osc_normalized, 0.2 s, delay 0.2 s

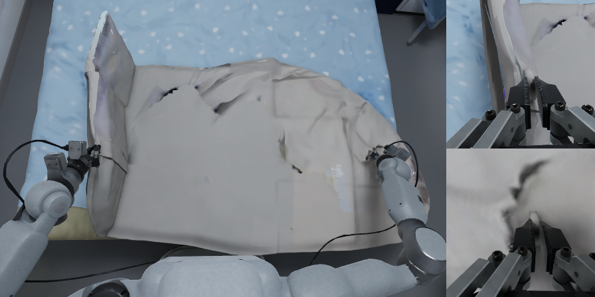R 470 -725 96, 36 -29 -89, -63 -78 -1, 11. L 424 373 403, 65 -5 -76, -1 -100 6, 7. Camera 145 -1 1367, 27 -4 -96, -1 -100 4

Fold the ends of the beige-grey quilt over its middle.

[-0.002, 0.001, -0.001, 0.000, 0.000, 0.000, 1.00, -0.043, -0.108, -0.030, 0.212, -0.007, 0.008, 1.00]
